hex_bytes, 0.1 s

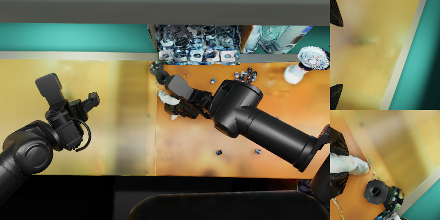R 18 971 217, -46 85 26, 52 2 86, 30. L -284 874 196, -20 85 48, 92 0 38, 95. Camera 988, 0 98 19, 100 0 0

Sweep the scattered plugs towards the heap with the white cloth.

7B78B57D27DC80684AFFF800800800800800800004
